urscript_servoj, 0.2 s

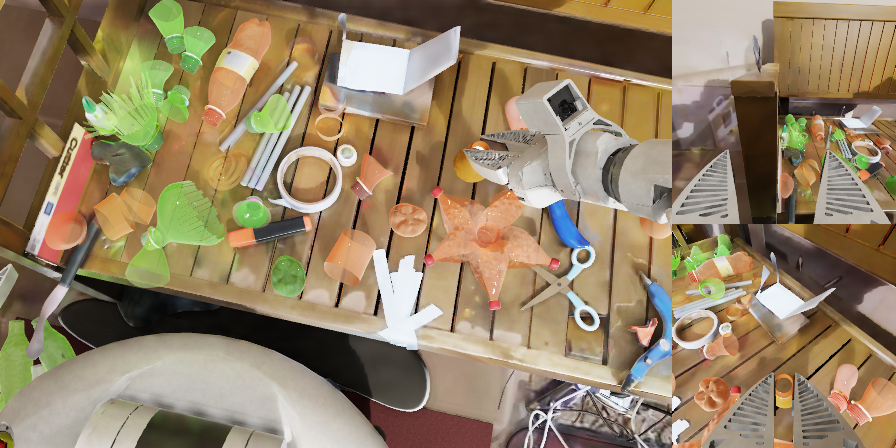R joints 17 -62 -80 -76 48 -31 42, 652 -273 73, 37 44 -82, 77 -64 0, 23. L joints 128 -3 -9 -164 -6 16 -5, 341 264 206, 94 1 -35, 1 -100 0, 119. Camera 293 -155 809, 28 6 -96, 22 -98 0
servoj([0.2882, -1.0774, -1.3941, -1.3239, 0.8386, -0.5368, 0.7249]) # right
rq_move(206) # right
servoj([2.2289, -0.0486, -0.1552, -2.8597, -0.1104, 0.2869, -0.0899]) # left
rq_move(3) # left

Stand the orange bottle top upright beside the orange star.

servoj([0.2799, -1.0651, -1.3979, -1.3066, 0.8344, -0.5248, 0.7240]) # right
rq_move(214) # right
